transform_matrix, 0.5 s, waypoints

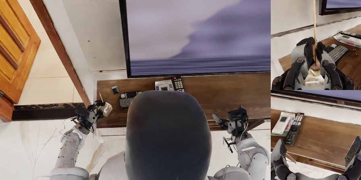R 360 -352 197, 93 25 -25, 27 -96 3, 120. L 421 223 123, 77 -60 23, -61 -79 0, 3. Camera -15 34 1248, 41 2 -91, 1 -100 -2
right matrix: 0.236 0.265 0.935 0.360 0.095 -0.964 0.249 -0.352 0.967 0.030 -0.253 0.197; gripper: 0.120
left matrix: -0.181 -0.612 0.770 0.421 0.142 -0.790 -0.596 0.223 0.973 0.002 0.230 0.123; gripper: 0.003

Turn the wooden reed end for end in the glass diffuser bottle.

left matrix: -0.181 -0.611 0.770 0.421 0.141 -0.791 -0.595 0.223 0.973 0.001 0.230 0.118; gripper: 0.000
